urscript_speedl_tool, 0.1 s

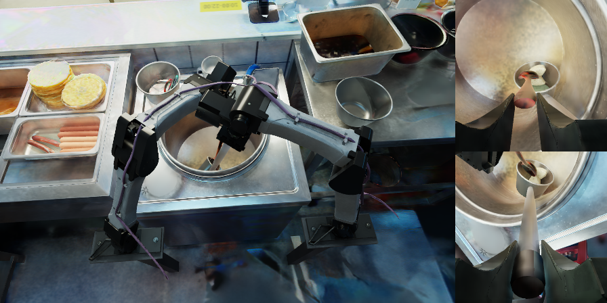R -4 661 394, -3 88 48, 85 27 -44, 25. L -13 783 544, 42 88 23, 49 -1 -87, 24. Camera 1152, -1 88 48, 100 2 0

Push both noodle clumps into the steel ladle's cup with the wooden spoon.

speedl(in_tool([-0.002, 0.002, 0.003, -0.03, 0.01, -0.01]), a=5) # right
rq_move(255) # right
speedl(in_tool([-0.001, 0.000, 0.006, -0.01, -0.02, -0.01]), a=5) # left
rq_move(255) # left
